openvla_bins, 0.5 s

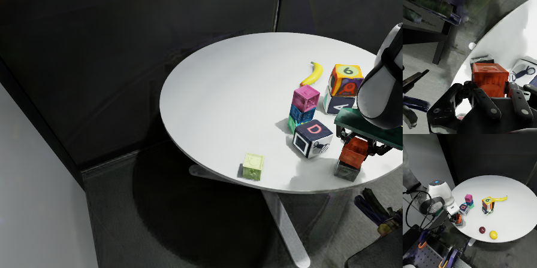R 413 48 693, 9 70 71, -73 -43 52, 49. Camera 655, -9 -70 -71

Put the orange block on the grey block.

128 134 134 128 128 128 23
